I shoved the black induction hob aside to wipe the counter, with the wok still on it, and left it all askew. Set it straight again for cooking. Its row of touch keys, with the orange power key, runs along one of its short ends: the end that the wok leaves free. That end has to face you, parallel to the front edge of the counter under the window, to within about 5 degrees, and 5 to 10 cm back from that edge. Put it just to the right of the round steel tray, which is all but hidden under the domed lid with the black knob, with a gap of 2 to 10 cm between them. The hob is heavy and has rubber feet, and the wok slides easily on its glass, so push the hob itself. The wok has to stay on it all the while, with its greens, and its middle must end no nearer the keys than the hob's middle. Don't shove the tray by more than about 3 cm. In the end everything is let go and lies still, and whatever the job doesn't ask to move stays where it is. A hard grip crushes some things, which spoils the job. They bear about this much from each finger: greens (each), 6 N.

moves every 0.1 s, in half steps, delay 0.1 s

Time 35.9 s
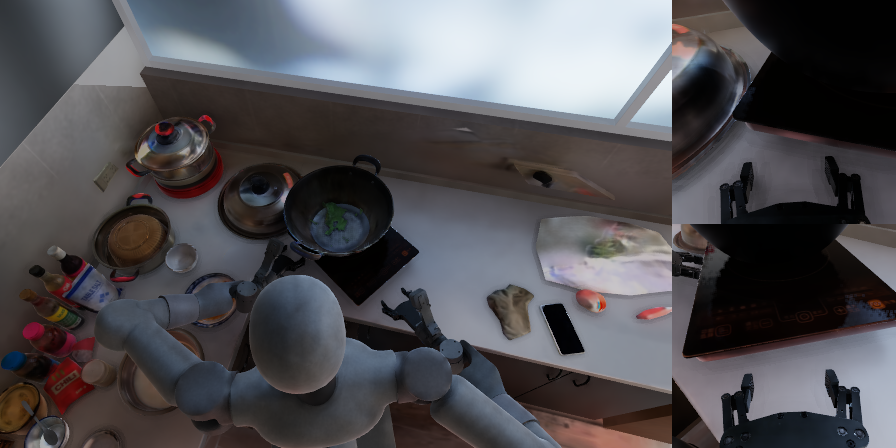C559 R535799365452537580586500551071e593731249 L454807410548540578585500448070e371730325

R530502501500504500500e467520465 L510502490504530499500
R534498506501508499500 L514502492504534499500
R530498504500506500500 L513500490503534500500
R530502501500504500500 L511502489501534501500
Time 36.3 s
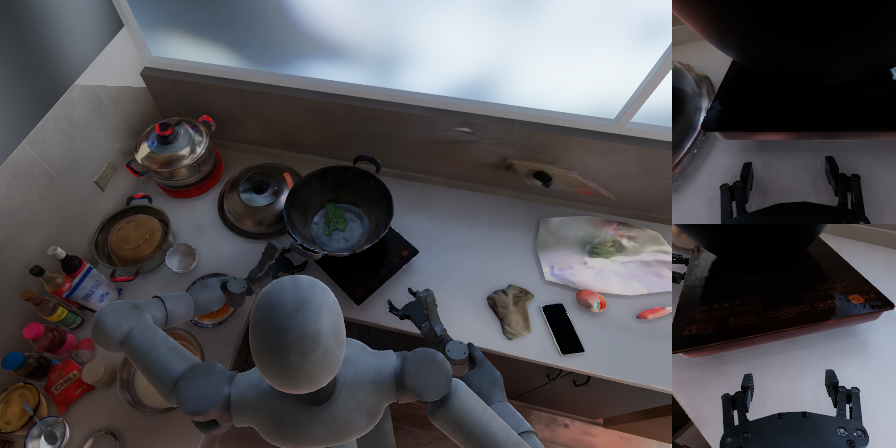C559 R540799365455537581587500549071e589733244 L458807406566537565570499429070e371729325

R531502500500504500500e475516477 L507500484501536501500
R530502501500506500500e467520473 L503502480501536501500
R531498506501508499500 L501502479500534500500
R528498503 L503502480500534500500
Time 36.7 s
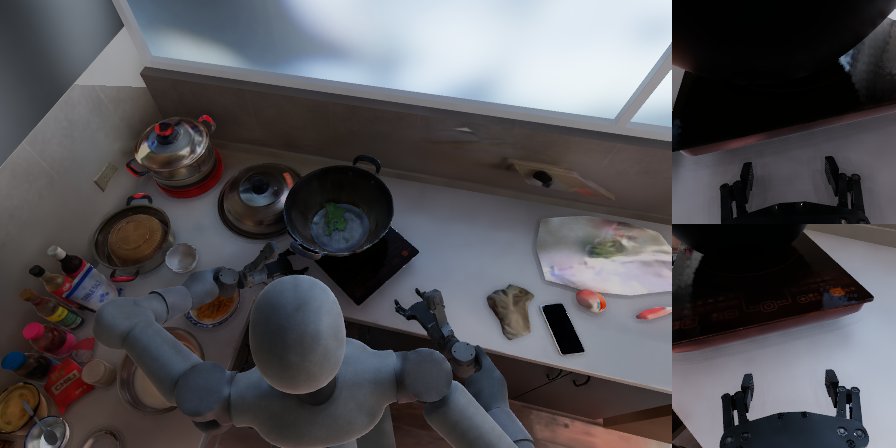C559 R546799365458537582589500546071e585735241 L460807401582537545548500412070e372729326

R530500501500504500500 L504502484501532501500
R531502500e475518483 L506502486501530501500
R530502501500506500500e470522482 L510504490501524501500
R534498506501508499500 L510504496500520500500
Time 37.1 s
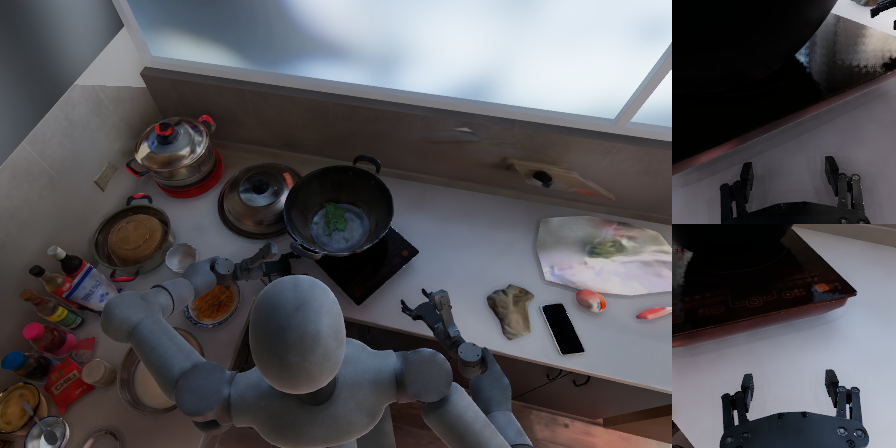C559 R551800365459538583590500544071e583736239 L462807397590537524526500403070e375730330

R528498503 L511502503500510500500
R530500501500504500500 L508502511
R530502501500506500500e482516490 L508498511
R530502501e477520489 L508496511
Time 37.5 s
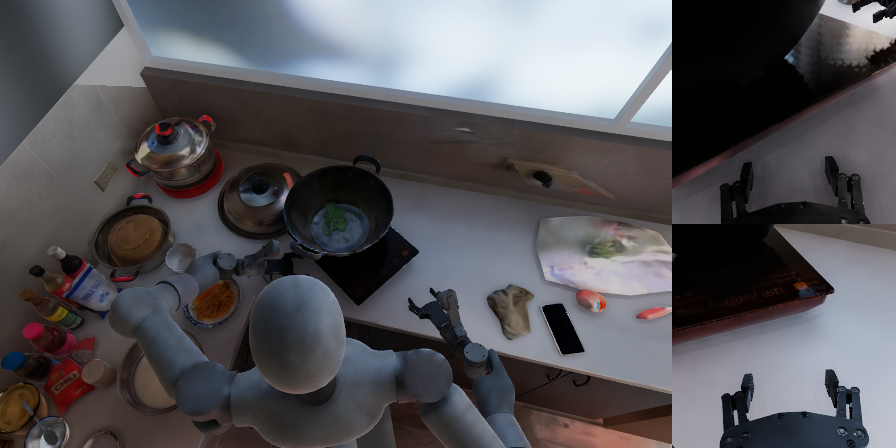C559 R557800366462538585591500541071e581738238 L464807397591537518520500402070e378731332

R530498504501506501500 L508492508
R531498503500506500500 L508488506
R530500501500504500500 L510484507
R530500501501504499500 L513480507
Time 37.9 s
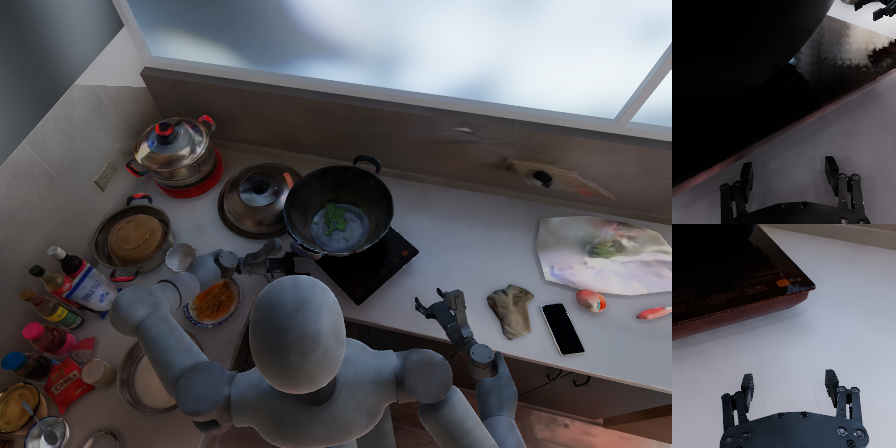C559 R562800366465538586593500537071e578740237 L465807398590538518520500402070e378730333

R528500503501506499500e487514496 L513472507
R528498503e484518496 L514466508
R525498503500504500500 L517468508504502496500
R520500503 L520470511506502494500
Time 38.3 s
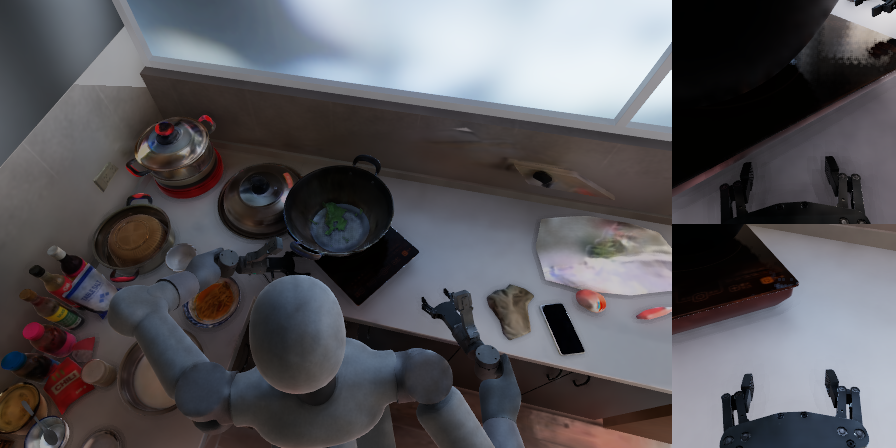C559 R568800366468538587594500535071e576742236 L465806397590541518520498402070e378729333

R510500501 L525470514506502494500
R504498501 L530470516506504494500
R501496501 L540470520504504493500
L550470521506504492500
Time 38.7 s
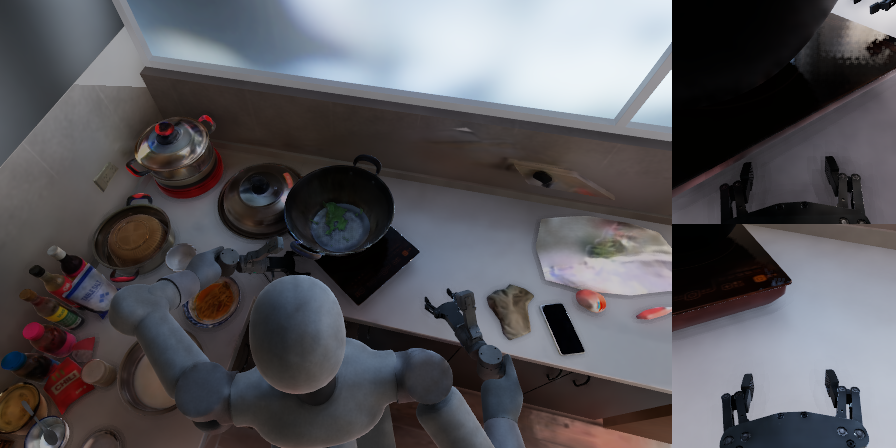C559 R569801366469538587594500534071e576742236 L465806398590541517519498402070e379729333

R500500500 L500500500500500500500
L500500500
L500496506
L493500501
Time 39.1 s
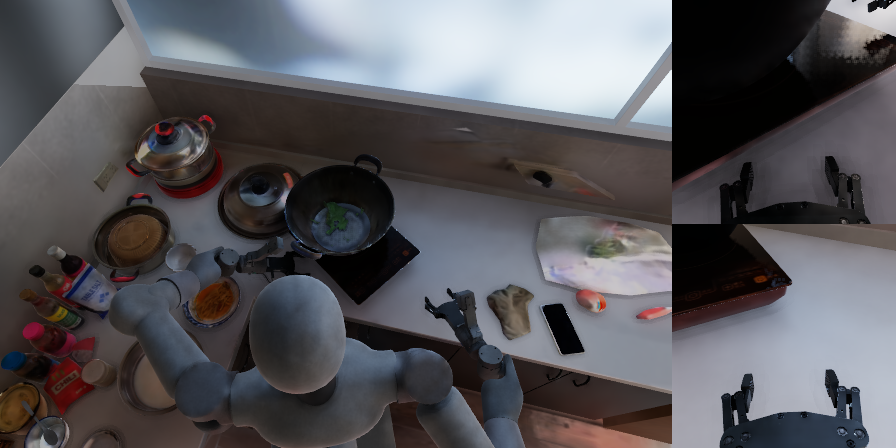C559 R570800366469538587594500534071e576742236 L465807397590541516519498402070e379729333

L493502501
hold
hold
Le487522484
Le480546469
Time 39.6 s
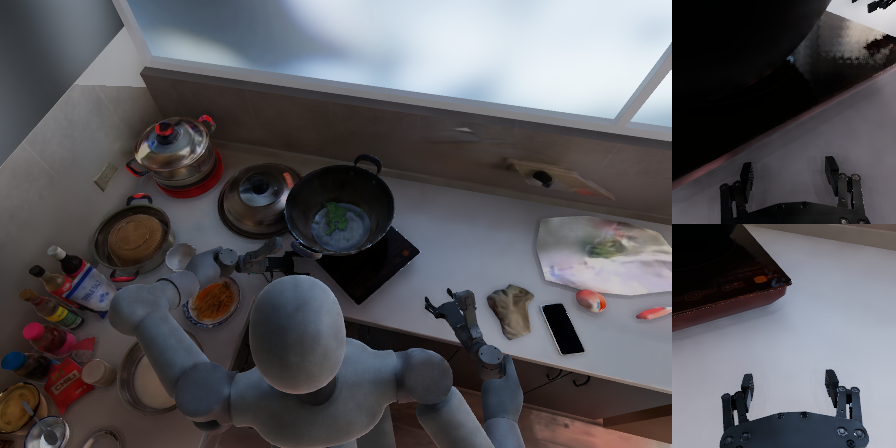C559 R570800366469538587594500534071e576742236 L464807397590542516519499402070e378730332

L497498503e479560462
Le484564459
L494506500e487570456
L492510497e494576452
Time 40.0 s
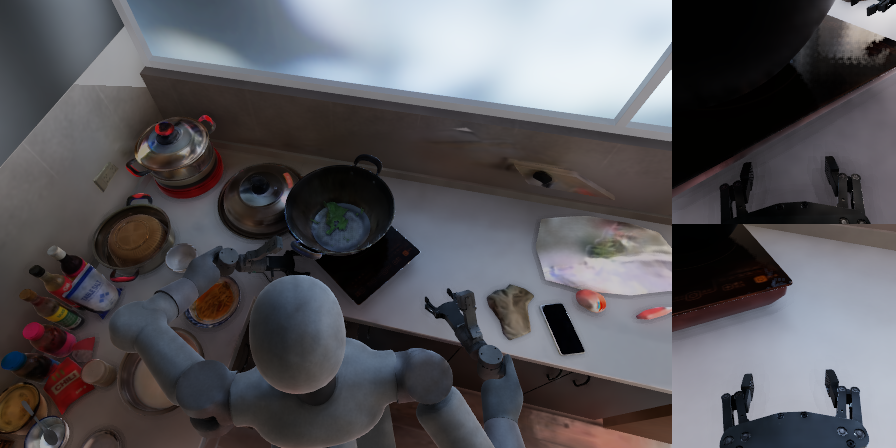C559 R570800366469538587594500534071e576742236 L465806398590540516518499402070e375739327

L489510497e500582449
L487508499e507592445
L484508501e516604439
L482508501e525616435
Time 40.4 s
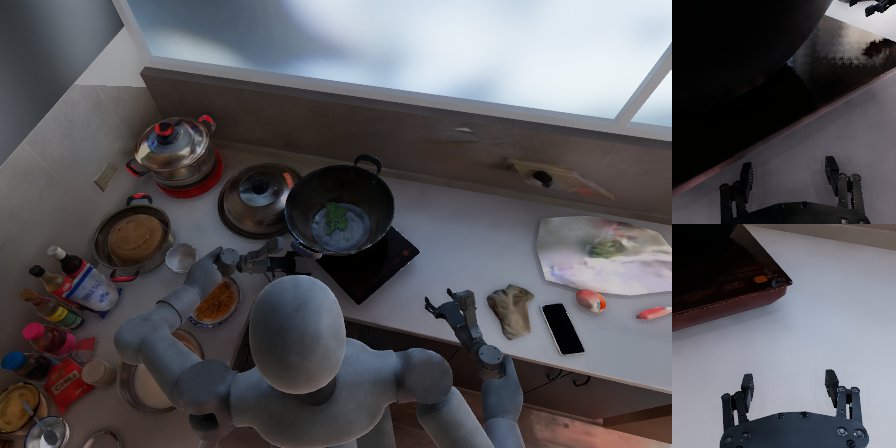C559 R570800366469538587594500534071e576742236 L466806397590540516518498402071e375746323

L480508503e538626431
L479506504499494504500e551634426
L476506507499494504500e566642425
L472508506499494507500e582658418
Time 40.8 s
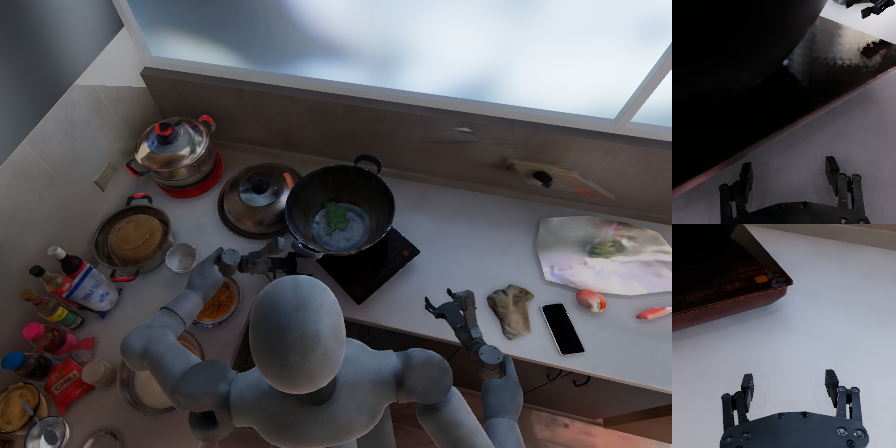C559 R570800366469538587594500534071e576742236 L467807396591540514515498401071e377751321

L467504513497488503500e578656414
L460504514497488508500e578672402
L459502518497484506500e575674397
L456502521497482506500e572660402
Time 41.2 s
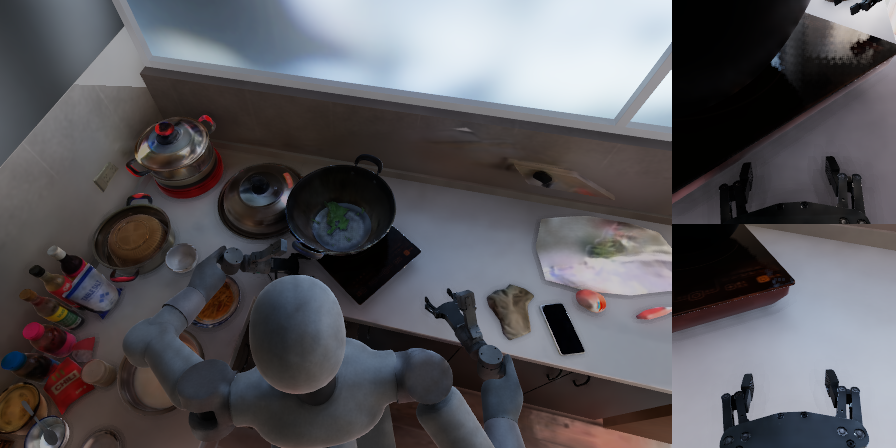C559 R570800366469538587594500534071e576742236 L469807395591540510511499401071e378752322

L452502523497480506500e569652405
L446500528494476506500e565654401
L445500530496474504500e562642407
L441500531496474504500e556628412
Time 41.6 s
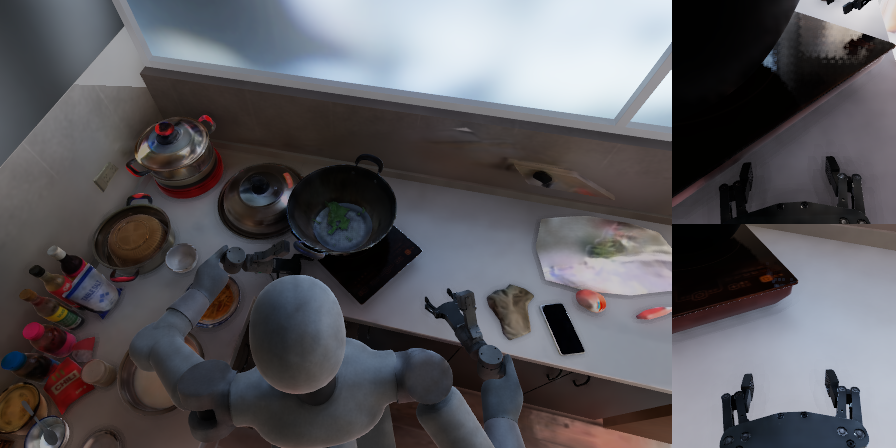C559 R570800366469538587594500534071e576742236 L471807394591540507508500400071e380756321

L438500531496474504500e551616418
L434500533496472504500e545604421
L429502534496472504500e540592426
L426502534496472504500e534580432
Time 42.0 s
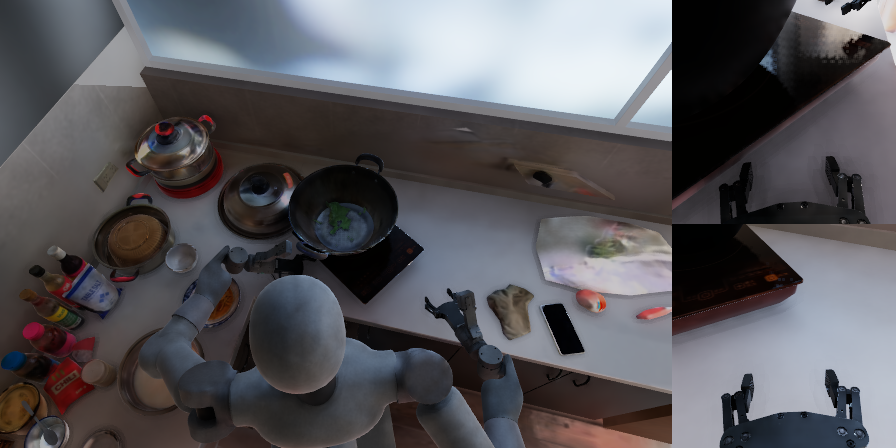C559 R570800366469538587594500534071e576742236 L472807393591540507507500400071e383762319

L428502533496472504500e530570439
L500500500500500500500
hold
L490500504
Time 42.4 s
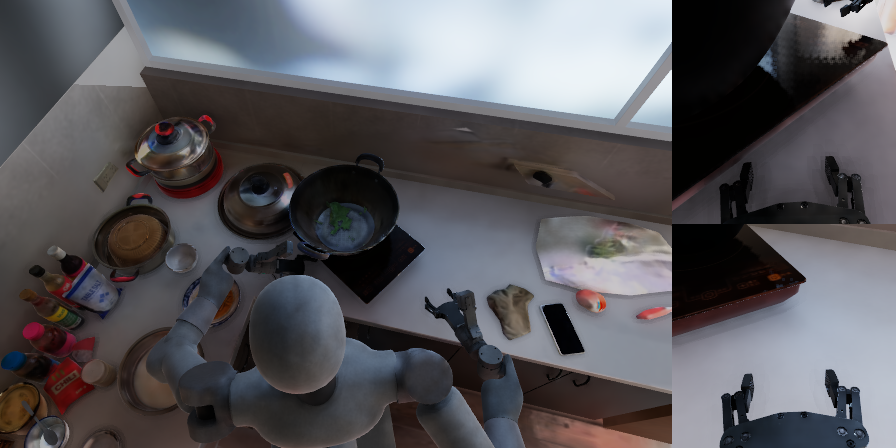C559 R570800366469538587594500534071e576742236 L474807392592539506506499400070e385765317

L477500511500494503500
L476500513500492503500
L476500513500492503500
L473500513500492503500
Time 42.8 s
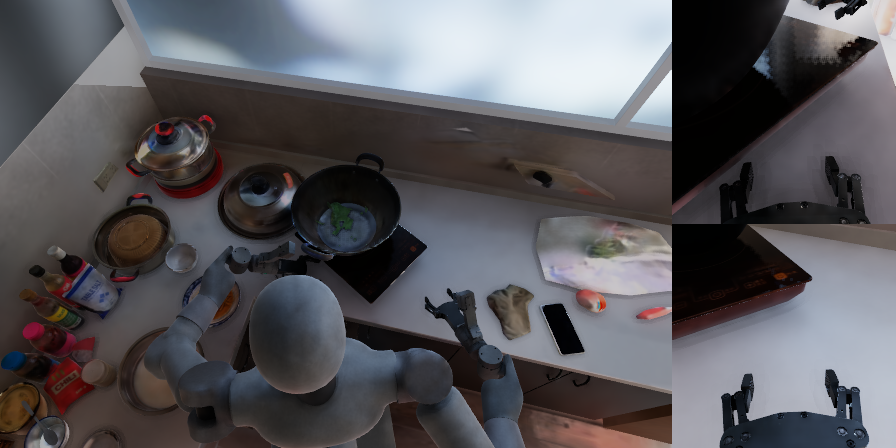C559 R570800366469538587594500534071e576742236 L475807392592539504505499400070e384764318

L473500513500492503500
L475496511493482501500
L476492510484472499500
L476490510482466496500
L473490510480466494500
L472488511480466494500
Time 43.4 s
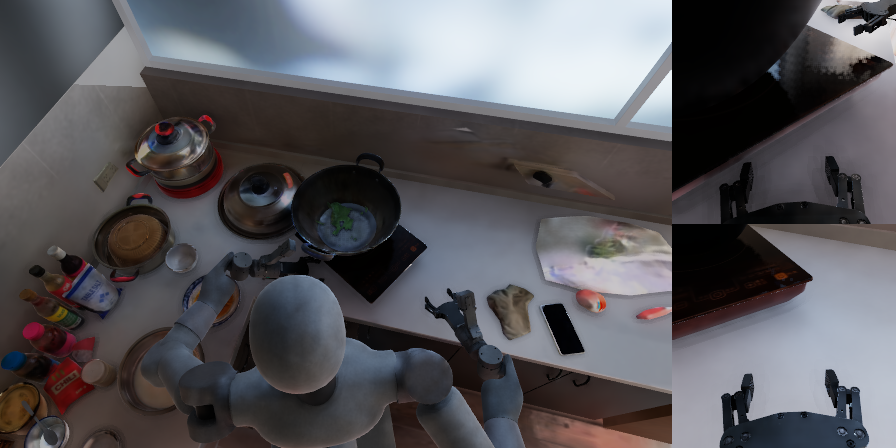C559 R570800366469538587594500534071e576742236 L477806392592536513519487403071e383765314

L469488514480468494500
L469490517484472496500
L469492517487476499500
L466494517494484503500
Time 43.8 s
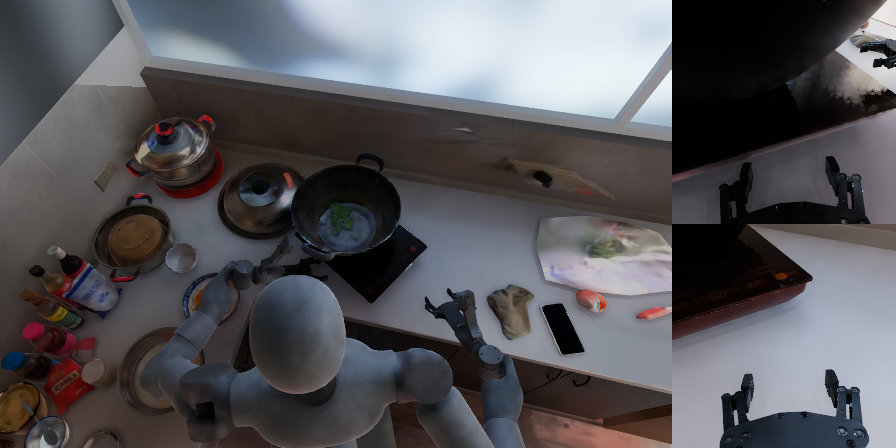C559 R570800366469538587594500534071e576742236 L479804392591533524533471410071e382768308

L466492517501490504500
L469488520503492506500
L473484521504492504500
L476480524504494504500
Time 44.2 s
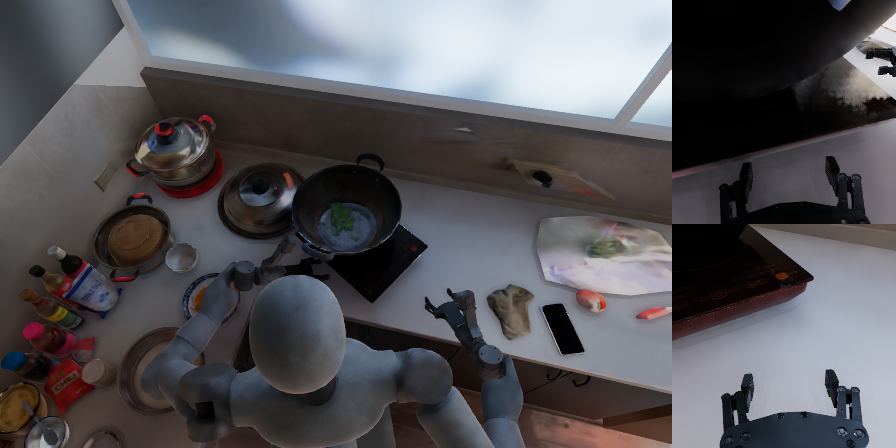C559 R570800366469538587594500534071e576742236 L480804392591534525536469412071e382769308

L476476524506494503500
L473472527506494503500
L466476525506492503500
L462480524506492503500
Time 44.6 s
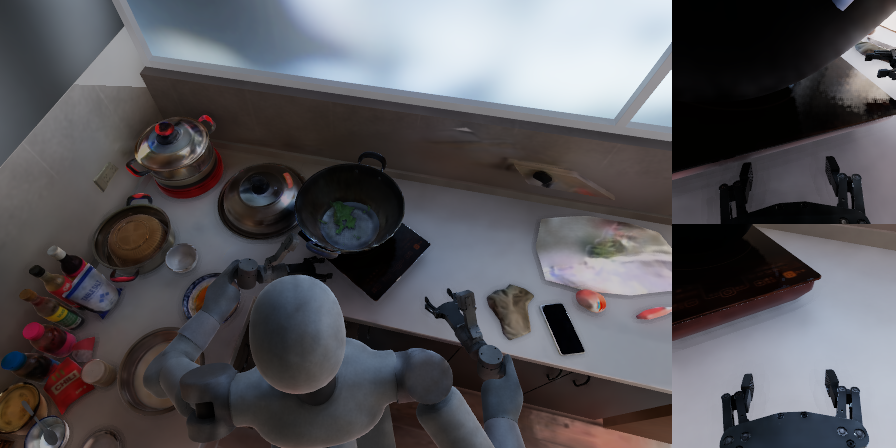C559 R570800366469538587594500534071e576742236 L482803393591534524536468412071e383769309

L460482523506492503500
L460482523506492503500
L460484523506492503500
L460484523506492503500
L460482523506492503500
L460482523506492503500
L460484523506492503500
L460482523506492503500
L460482523506492503500
L460482523506492503500
L460482523506492503500
L500500500500500500500
hold
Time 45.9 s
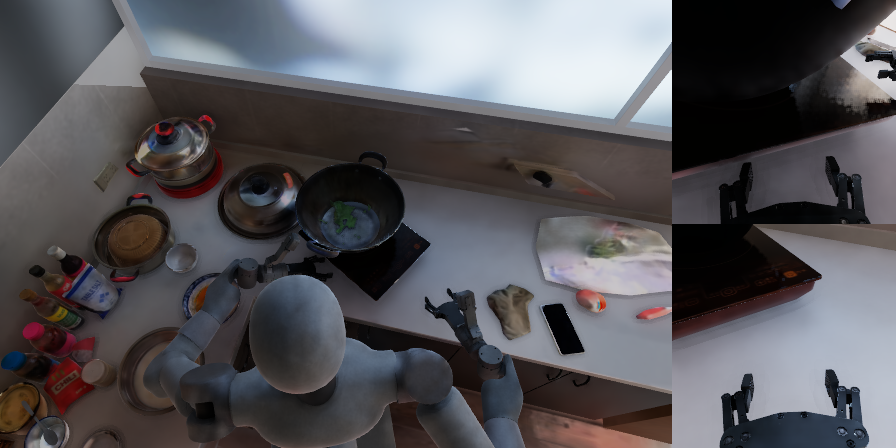C559 R570800366469538587594500534071e576742236 L483802393591534524536468412071e383769309

L480500503
L455502514503494503500
L446510514504492504500
L448510516503492506500
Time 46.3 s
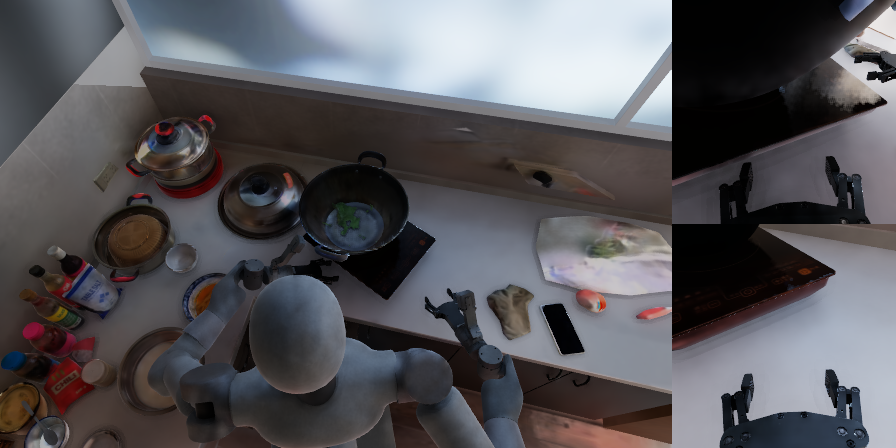C559 R570800366469538587594500534071e576742236 L488803390593532521531467411071e385770310

L449510517501490507500e477490486
L448510518501490507500e479490487
L448510518501492510500
L449512520501492510500
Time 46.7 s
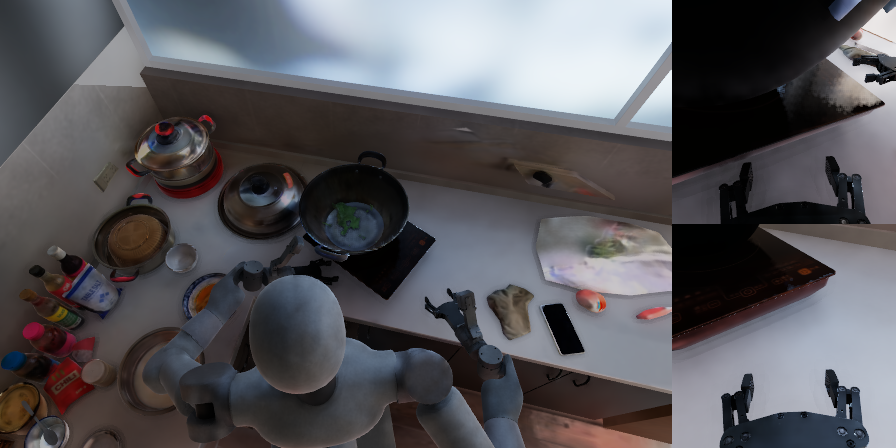C559 R570800366469538587594500534071e576742236 L488802390593530521531467411071e383768311

L449512520501492510500
L453514524501490507500
L465504521501492504500
L477502514
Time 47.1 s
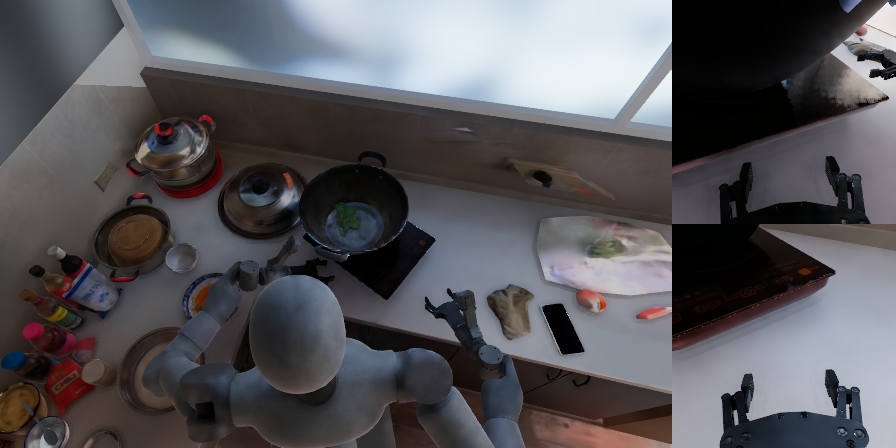C559 R570800366469538587594500534071e576742236 L484803391592533523533468411071e383769309

L487502510
L494500506
L497500503
hold
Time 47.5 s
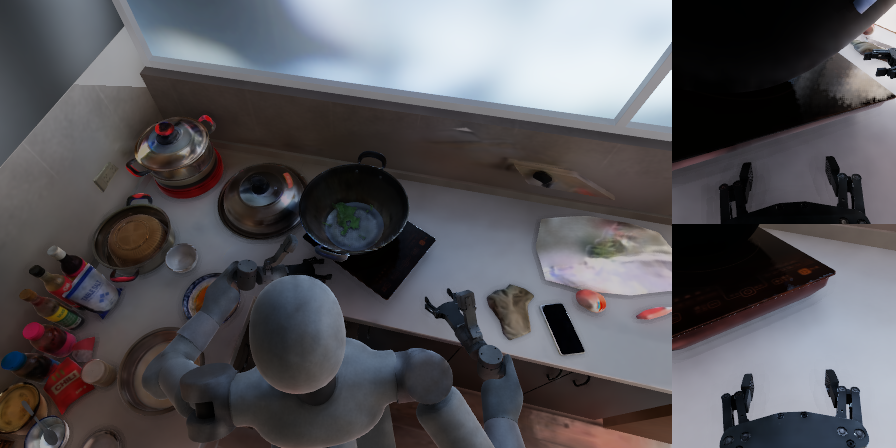C559 R570800366469538587594500534071e576742236 L482803392591534524535468412071e383769308

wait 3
L493502499507498501500
L486506500513496504500
L479508504514494506500
L476506510517494506500
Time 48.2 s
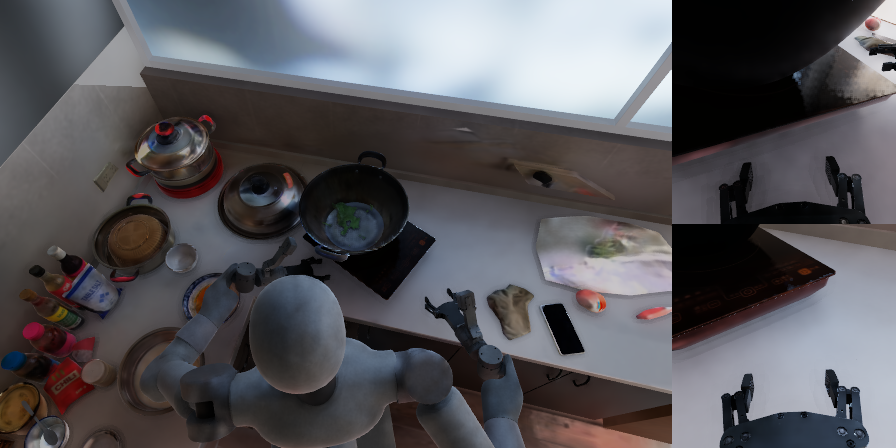C559 R570800366469538587594500534071e576742236 L480804393590534528538474411071e382769307

L484504507513496504500
L486504508510498504500
L482504516513496504500
L480506517513496504500
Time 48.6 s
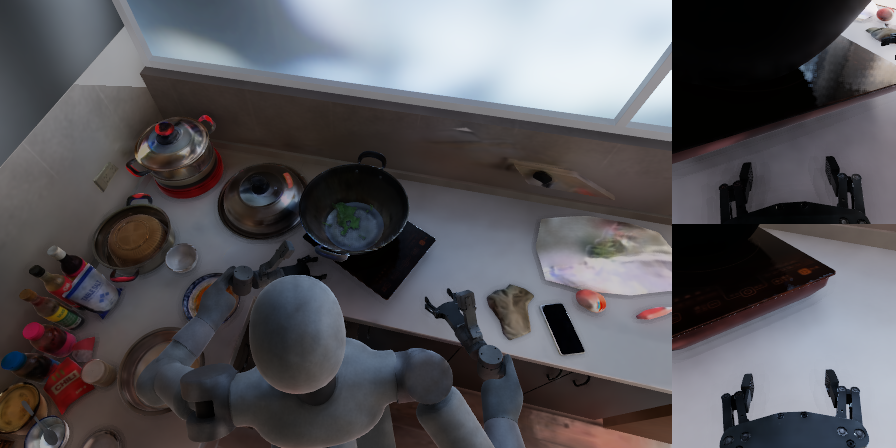C559 R570800366469538587594500534071e576742236 L476805395588534534541485410071e380769305

L480508517511496506500
L479508521513494507500
L484506516510496504500
L493504510
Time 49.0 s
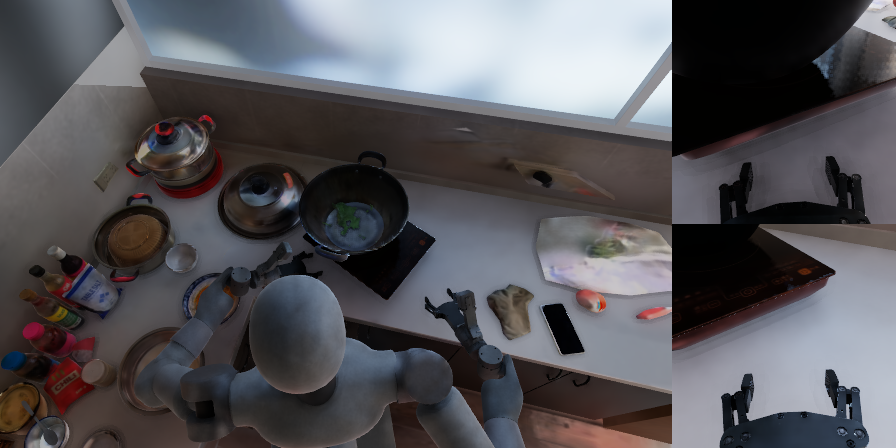C559 R570800366469538587594500534071e576742236 L473806398585534540544494410071e379768304

L496502513
L503496511
L507492510
L507490507
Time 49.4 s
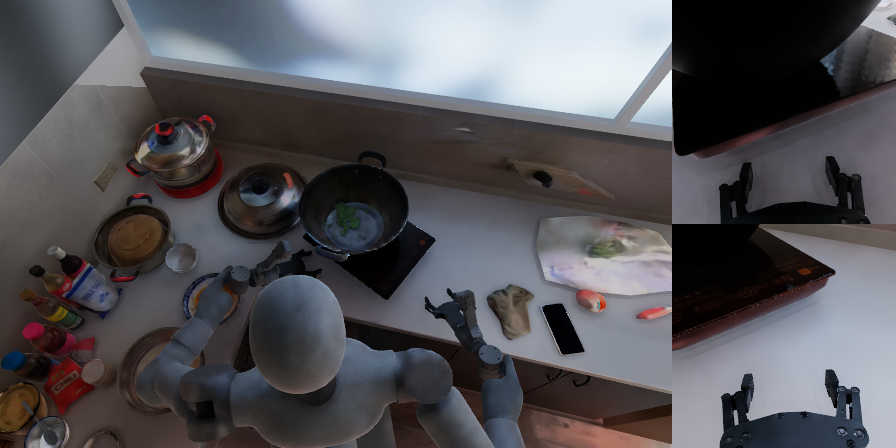C559 R570800366469538587594500534071e576742236 L472806400585534540544495410071e380769305

L507490507
L506492508
L506496508
L503500511
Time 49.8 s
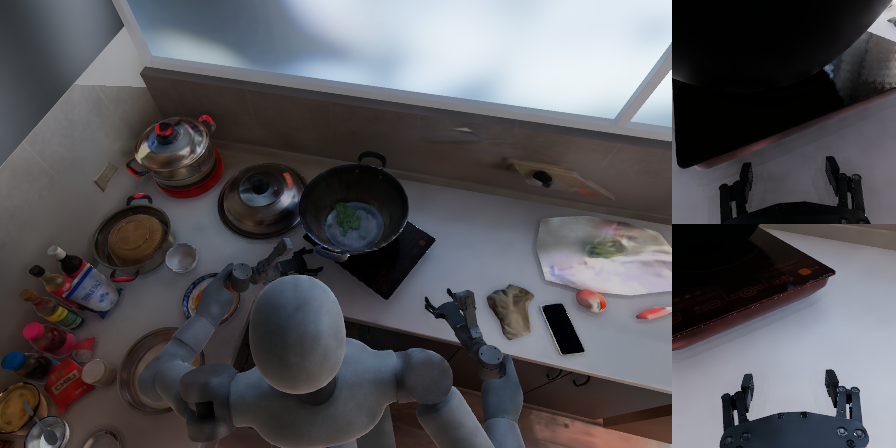C559 R570800366469538587594500534071e576742236 L473805402585534540544495410071e381769307

L503500511
L504498510
L504496510
L506494511
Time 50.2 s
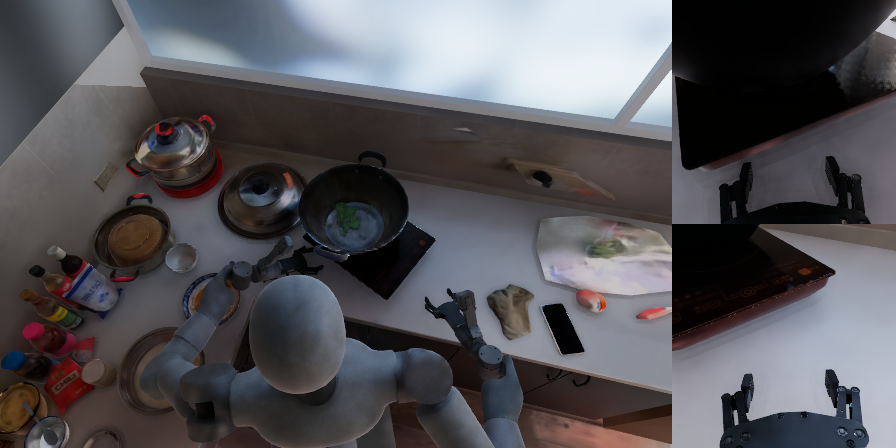C559 R570800366469538587594500534071e576742236 L473806403585534540544495411071e382769308

L507494513
L508492514
L508490514503502500500
L510488516
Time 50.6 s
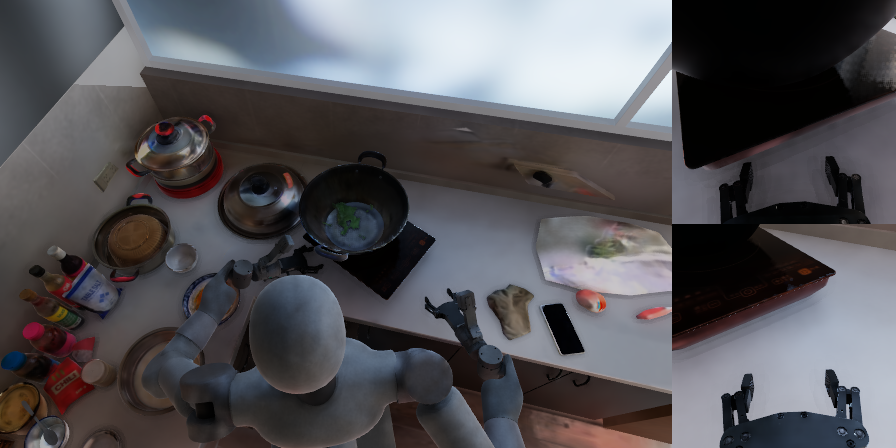C559 R570800366469538587594500534071e576742236 L473807405585535540544495410071e383769309

L510484516
L510482513
L500500500500500500500
L500500500
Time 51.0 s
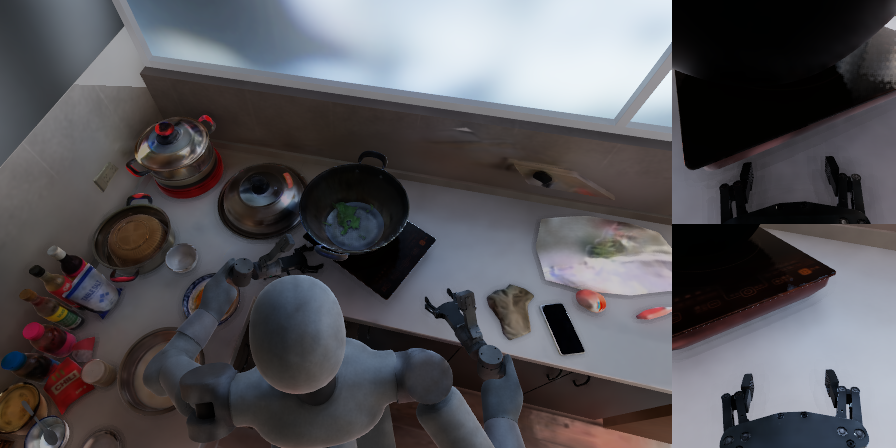C559 R570800366469538587594500534071e576742236 L473807405585536539544495410070e383769310

L501494496
L500494494
L499498496
hold
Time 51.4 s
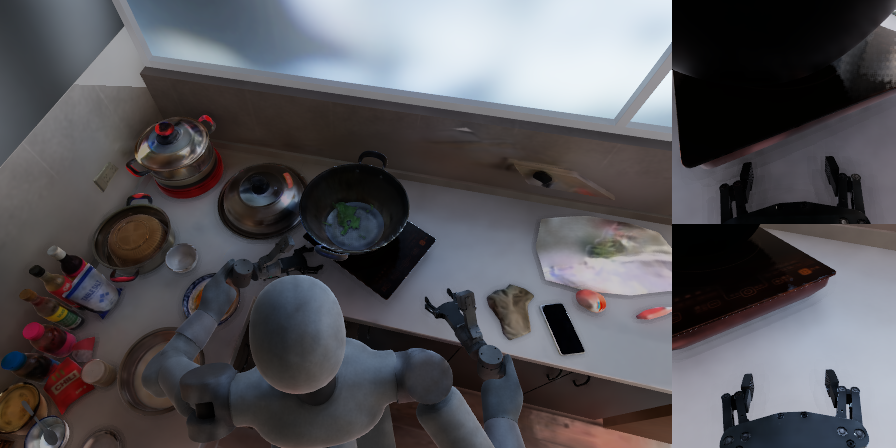C559 R570800366469538587594500534071e576742236 L473807404585536539544495410070e383769309

hold
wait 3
R490502504500496500500 L497498500499498499460
R479506510500492500500 L494498497496498496460
R479506510500492500500 L496498496496498496460
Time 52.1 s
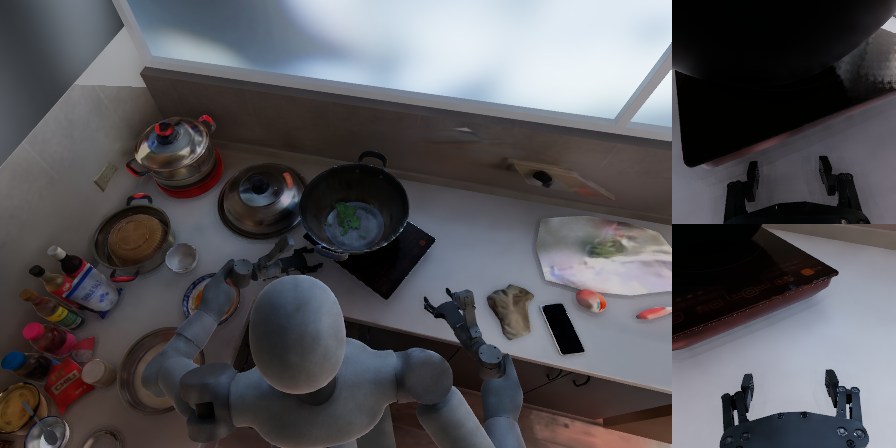C559 R568801367467538587593500536071e577742237 L473806404585536539544493411049e382769309

R477506509500492500500 L496498496496498496461
R475506509500492500500 L496496496496496496472
R472506511500490500500 L493496496494496497489
R477506511500492500500 L496498496494498497500
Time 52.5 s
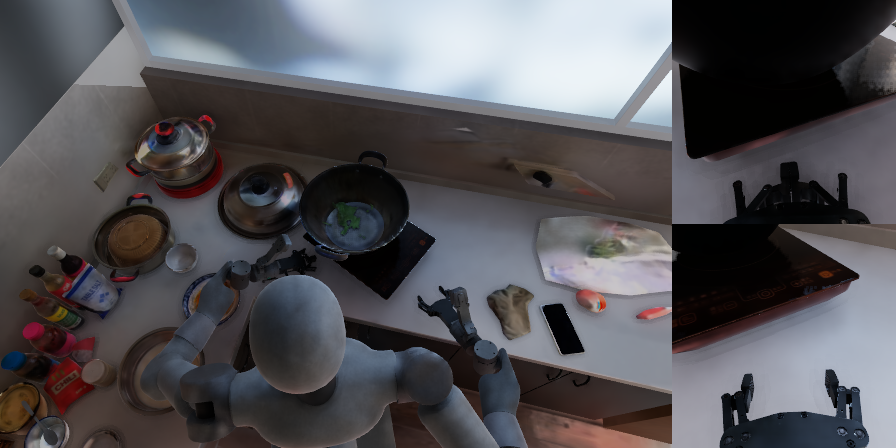C559 R563802369462537585591500541071e579744239 L472806403585535540546489412000e382769308

R479506510500492500500 L496496499496498496500
R477508509500492500500 L497496497496498496500
R476508510500492500500 L496496496494498497500
R479506510500492500500 L496496496494498497500
